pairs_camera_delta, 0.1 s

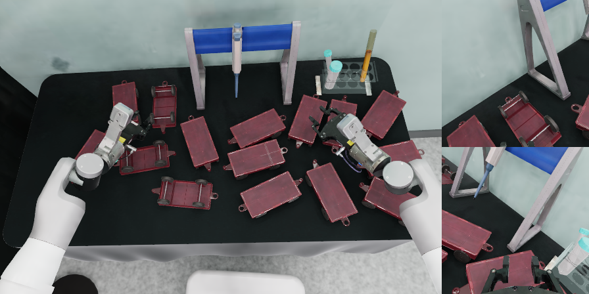R 270 -85 859, -53 -62 58, 71 -70 -11, 32. L -236 -84 926, 31 -61 73, 87 50 5, 32. Camera 886, -7 -40 -92

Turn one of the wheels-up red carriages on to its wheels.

R: position x=-8 y=+5 z=-3 rotation rx=-3.3 ry=-0.1 rz=-8.4 grip=-1 | L: position x=-33 y=+0 z=+6 rotation rx=-8.0 ry=-2.5 rz=-0.6 grip=-1
